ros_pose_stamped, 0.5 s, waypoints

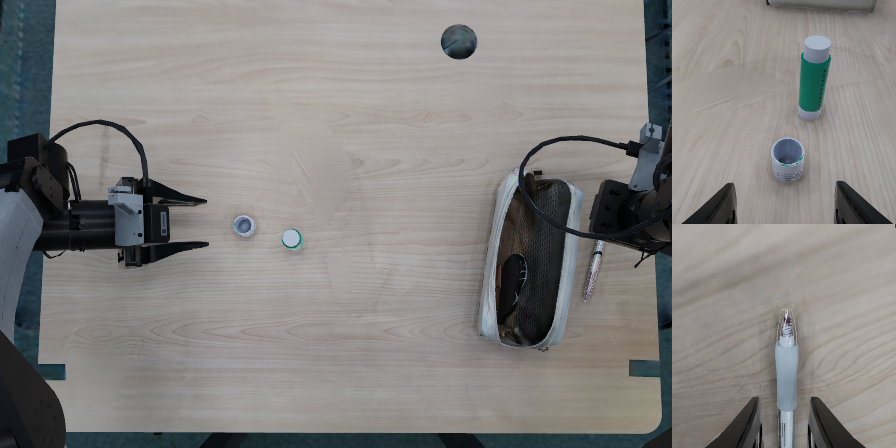R 384 -340 30, 4 -1 -100, -28 -96 0, 25. L 380 180 67, 6 -90 -42, -100 -7 0, 49. Camera 300 3 860, 10 1 -100, 0 -100 -1
right_pose: {position: {x: 0.3844, y: -0.3403, z: 0.0299}, orientation: {x: 0.990, y: -0.139, z: 0.022, w: 0.004}}
right_gripper: {position: 0.0250}
left_pose: {position: {x: 0.3799, y: 0.1800, z: 0.0667}, orientation: {x: 0.617, y: -0.576, z: 0.393, w: 0.366}}
left_gripper: {position: 0.0493}

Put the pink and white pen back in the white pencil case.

right_pose: {position: {x: 0.3795, y: -0.3396, z: 0.0172}, orientation: {x: 0.990, y: -0.139, z: 0.015, w: 0.000}}
right_gripper: {position: 0.0241}
left_pose: {position: {x: 0.3798, y: 0.1801, z: 0.0665}, orientation: {x: 0.617, y: -0.576, z: 0.393, w: 0.365}}
left_gripper: {position: 0.0501}
